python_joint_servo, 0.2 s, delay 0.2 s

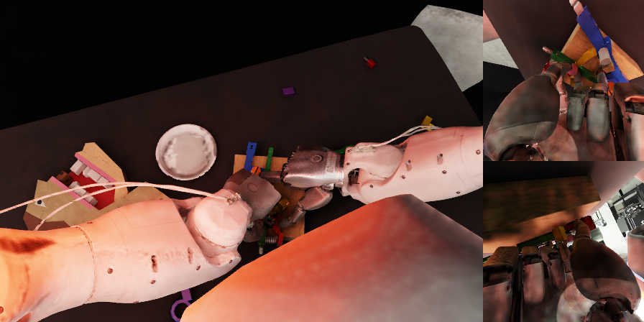R joints 82 -43 -40 91 -83 -39 15, 352 -71 53, -11 63 -77, -92 -35 -15, 78, tips -66 -47 199, -64 -141 200, -28 -77 96, -8 -81 89, 9 -88 81. L joints 108 -19 -49 108 -86 -9 -23, 329 -37 70, -5 -3 -100, 79 -61 -2, 12, tips -49 83 191, -48 104 192, -29 79 95, -10 81 92, 9 87 82. Camera 186 62 801, 34 -14 -93, -37 -93 0
right.servo_j([1.437, -0.755, -0.693, 1.595, -1.448, -0.686, 0.260])
right.gripper.move(0.078)
right.move_thumb(-0.066, -0.047, 0.199)
right.move_index(-0.064, -0.141, 0.200)
right.move_middle(-0.028, -0.077, 0.096)
right.move_ring(-0.008, -0.081, 0.089)
right.move_little(0.009, -0.088, 0.081)
left.servo_j([1.891, -0.330, -0.850, 1.892, -1.493, -0.149, -0.402])
left.gripper.move(0.012)
left.move_thumb(-0.049, 0.083, 0.191)
left.move_index(-0.048, 0.104, 0.192)
left.move_middle(-0.029, 0.079, 0.095)
left.move_ring(-0.010, 0.081, 0.092)
left.move_little(0.009, 0.087, 0.082)

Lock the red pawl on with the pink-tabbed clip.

right.servo_j([1.433, -0.748, -0.691, 1.592, -1.446, -0.687, 0.250])
right.gripper.move(0.080)
right.move_thumb(-0.066, -0.048, 0.199)
right.move_index(-0.064, -0.140, 0.200)
left.servo_j([1.884, -0.318, -0.845, 1.894, -1.489, -0.149, -0.416])
left.gripper.move(0.000)
left.move_index(-0.048, 0.103, 0.192)
